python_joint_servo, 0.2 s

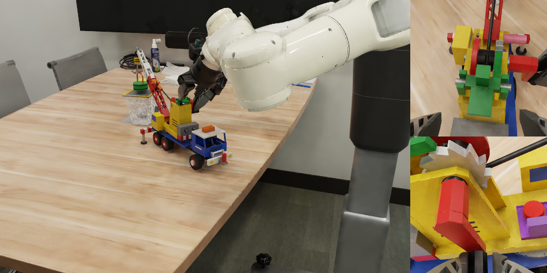R joints -29 -41 11 -84 70 29 23, 512 -81 121, 32 69 -64, 76 -59 -26, 12. L joints 24 -48 -15 -111 -108 42 50, 485 18 197, 55 -34 -76, -52 -85 0, 53. Camera 47 1043 529, 33 -86 -38, -93 -36 -1
right.servo_j([-0.501, -0.707, 0.190, -1.461, 1.221, 0.505, 0.410])
right.gripper.move(0.012)
left.servo_j([0.418, -0.839, -0.255, -1.931, -1.884, 0.733, 0.880])
left.gripper.move(0.053)

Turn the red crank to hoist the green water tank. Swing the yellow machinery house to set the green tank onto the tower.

right.gripper.move(0.000)
left.servo_j([0.402, -0.853, -0.263, -1.918, -1.904, 0.745, 0.891])
left.gripper.move(0.052)
